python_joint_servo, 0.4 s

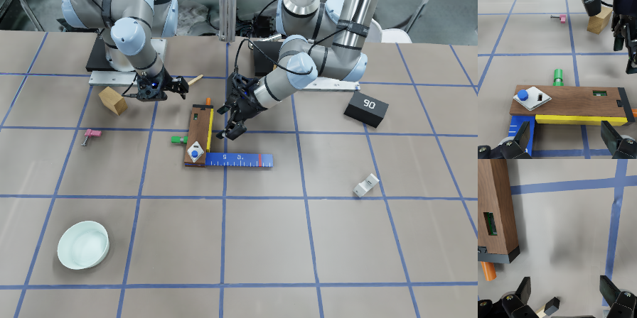R joints 91 -105 152 -127 -80 2, 202 -186 34, -21 19 -96, -5 -98 -18, 87. L joints -103 -102 -136 -22 49 75, 354 -23 90, 0 -67 -74, -100 1 0, 88. Camera 891 -2 803, -51 5 -86, 1 100 5
right.servo_j([1.586, -1.834, 2.650, -2.208, -1.392, 0.035])
right.gripper.move(0.087)
left.servo_j([-1.792, -1.789, -2.369, -0.375, 0.855, 1.307])
left.gripper.move(0.088)

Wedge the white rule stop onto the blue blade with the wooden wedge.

right.servo_j([1.483, -1.901, 2.685, -1.969, -1.282, 0.482])
right.gripper.move(0.088)
left.gripper.move(0.087)
